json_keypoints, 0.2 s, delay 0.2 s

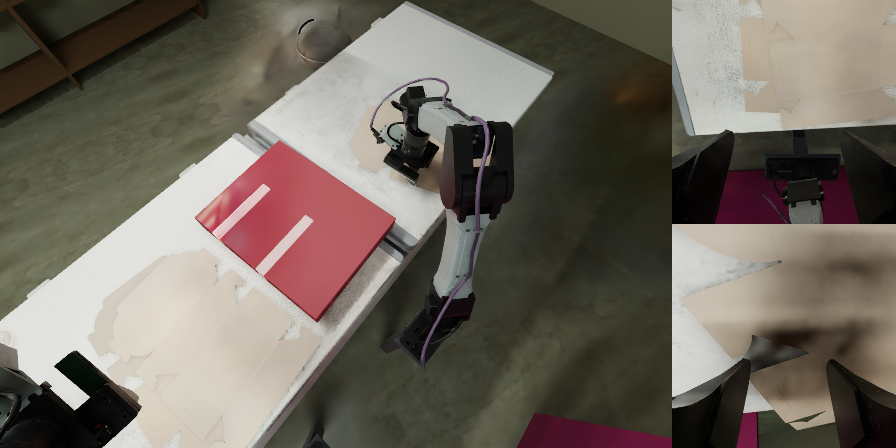R 279 -515 18, 5 -14 -99, 9 -99 14, 63. L 270 270 303, 47 0 -88, -2 -100 -1, 87. Camera 90 18 777, 29 -31 -91, -72 -69 0
{"right": {"points": [273.1, -497.9, 136.5, 274.8, -473.8, 11.8, 282.5, -555.4, 23.7]}, "left": {"points": [213.6, 269.8, 409.2, 269.0, 216.4, 302.7, 270.6, 323.4, 303.6]}}

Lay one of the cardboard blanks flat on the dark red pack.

{"right": {"points": [253.9, -501.5, 133.6, 255.7, -475.1, 9.4, 264.1, -557.6, 20.1]}, "left": {"points": [213.4, 269.7, 409.3, 268.8, 216.2, 302.9, 270.5, 323.2, 303.8]}}
